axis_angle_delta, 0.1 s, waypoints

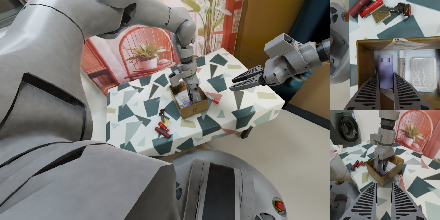R 494 -4 212, 11 76 -65, 99 -14 0, 40. L 497 179 58, -15 -11 -98, 79 58 -18, 37. Base. Head 25 54. Camera 29 48 643, 51 36 -78, 32 -92 -22

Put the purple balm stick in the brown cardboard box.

right position: 0.0 0.0 0.0; rotation: 0.74 0.66 0.09 0.6; gripper: 4.2
left position: 0.2 0.1 -1.0; rotation: 0.27 -0.12 0.95 0.6; gripper: 3.0
base: 0.0 0.0 0.0
head: 0.0 -0.4
